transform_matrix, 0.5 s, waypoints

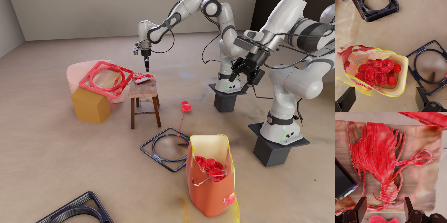R 599 -476 366, -2 -1 -100, -12 -99 1, 60. L 346 374 582, 46 -2 -89, 4 -100 4, 88. Camera 792 1033 935, -19 -82 -54, -97 23 0
right matrix: 0.992 -0.120 -0.024 0.599 -0.120 -0.993 -0.011 -0.476 -0.022 0.014 -1.000 0.366; gripper: 0.060
left matrix: 0.887 0.045 0.459 0.346 0.059 -0.998 -0.017 0.374 0.457 0.042 -0.888 0.582; gripper: 0.088

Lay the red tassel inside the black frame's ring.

right matrix: 0.995 -0.104 0.004 0.604 -0.104 -0.995 0.002 -0.480 0.003 -0.002 -1.000 0.316
